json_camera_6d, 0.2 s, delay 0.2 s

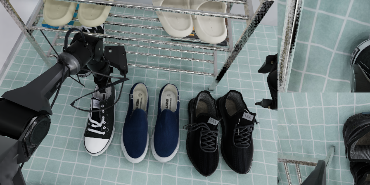R 350 -15 566, 1 19 98, -18 97 -18, 89. L -120 -42 730, 4 36 93, 10 93 -36, 16. Camera 690, 0 -46 -89
{"right": {"position": [0.350, -0.015, 0.566], "rotation": [0.983, 0.178, -0.048, -0.184, 0.966, -0.180], "gripper": 0.089}, "left": {"position": [-0.120, -0.042, 0.730], "rotation": [0.994, -0.106, 0.003, 0.100, 0.927, -0.362], "gripper": 0.016}}

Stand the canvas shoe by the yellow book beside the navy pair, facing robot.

{"right": {"position": [0.350, -0.015, 0.566], "rotation": [0.983, 0.178, -0.048, -0.184, 0.966, -0.181], "gripper": 0.090}, "left": {"position": [-0.117, -0.030, 0.742], "rotation": [0.995, -0.100, -0.008, 0.090, 0.920, -0.381], "gripper": 0.000}}
